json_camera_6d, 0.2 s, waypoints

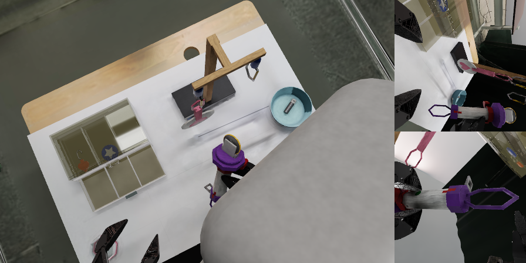R 62 88 765, -88 -35 -33, 0 69 -73, 30. L -127 221 817, 44 -71 55, 90 33 -29, 78. Camera 1023, 0 -18 -98
{"right": {"position": [0.062, 0.088, 0.765], "rotation": [-0.479, 0.639, 0.602, 0.001, 0.686, -0.728], "gripper": 0.030}, "left": {"position": [-0.127, 0.221, 0.817], "rotation": [-0.024, -0.623, -0.782, 0.895, 0.334, -0.294], "gripper": 0.078}}

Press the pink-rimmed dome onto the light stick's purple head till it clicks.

{"right": {"position": [0.062, 0.088, 0.765], "rotation": [-0.479, 0.639, 0.602, 0.000, 0.686, -0.728], "gripper": 0.000}, "left": {"position": [-0.143, 0.237, 0.827], "rotation": [-0.011, -0.640, -0.768, 0.916, 0.302, -0.265], "gripper": 0.078}}
